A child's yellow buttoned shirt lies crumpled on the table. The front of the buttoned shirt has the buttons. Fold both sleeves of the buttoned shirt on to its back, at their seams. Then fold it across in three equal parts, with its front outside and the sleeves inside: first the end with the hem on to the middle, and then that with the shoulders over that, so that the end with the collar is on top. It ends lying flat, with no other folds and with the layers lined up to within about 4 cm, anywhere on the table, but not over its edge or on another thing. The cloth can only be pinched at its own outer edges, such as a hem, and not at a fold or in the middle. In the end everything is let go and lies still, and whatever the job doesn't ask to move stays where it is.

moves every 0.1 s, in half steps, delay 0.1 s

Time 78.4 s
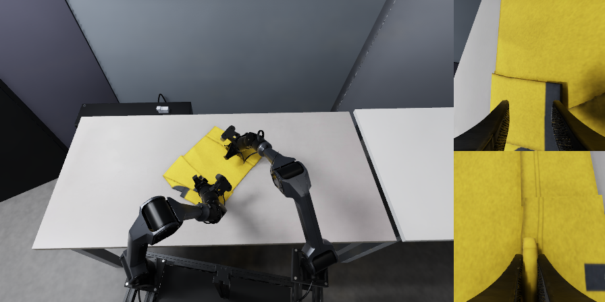C557 R499752414452579538562499578012 L471742366471553580550579465036

L504496500
L502496500
hold
hold
hold
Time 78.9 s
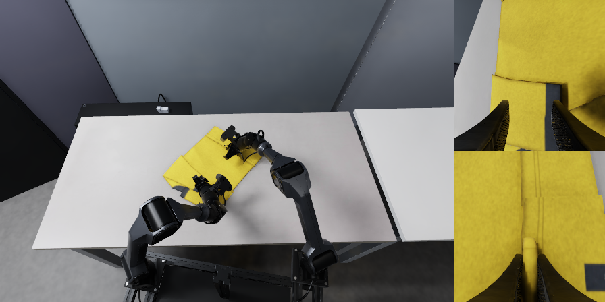C557 R499752414452579538562499578012 L472741366472552580550579466036

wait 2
R509464511492500508490 L509472488500496494500
R519430523481500515490 L517442477499494490500
R526396529479500519490 L494430470493486482500
R532376530481502517490 L466430466489476477500
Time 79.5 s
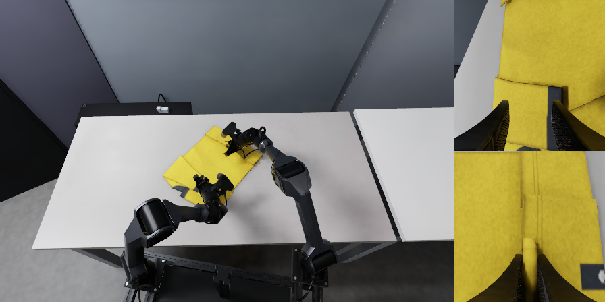C557 R498749415450579535562504579012 L474738365474553581552578466036

R525382519487502513490 L441448471483470475500
R516394505491502512490 L427464474479468477500
R508430496494500508490 L441482483483476485500
R501438490493500510490 L439490481481480483500
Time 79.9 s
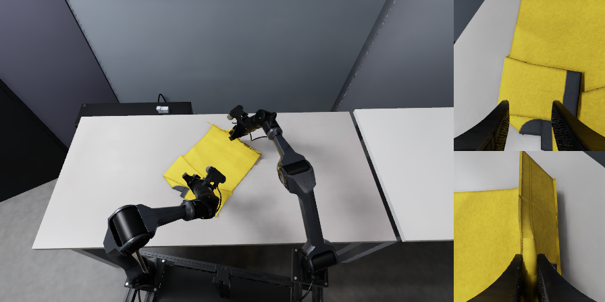C557 R502731420444577529562516577012 L468726360473562573568566469036

R495430484493500510490 L433492480479478477500
R482438469489500511490 L423490480478476471500
R470444454485500513490 L421490480478476467500
R455462439485498511490 L425492480482480467500
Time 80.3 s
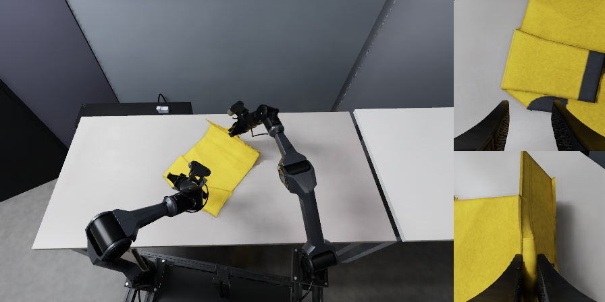C557 R502724418441577526561521576012 L457723358472572563580554473036

R446480429483498511490 L431494480484482467500
R445490435485496509490 L449496485487486473500
R449500443492498508490 L453496487493486474500
R449506445496500506490 L449494487496486472500
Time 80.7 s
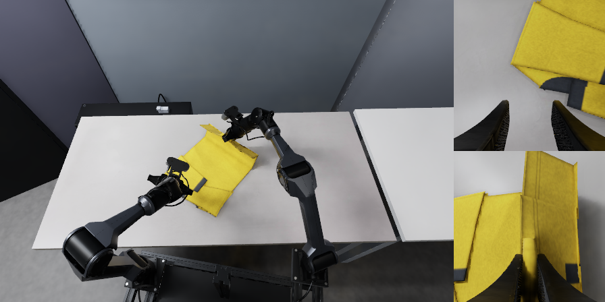C557 R494723407438577516559532574012 L443721354478582553591536482036

R457506452 L451494489497486474500
R456514454504502502490 L449490489501486474500
R456522454508502500490 L447490489503484474500
R458524458510502499490 L448488491505484476500
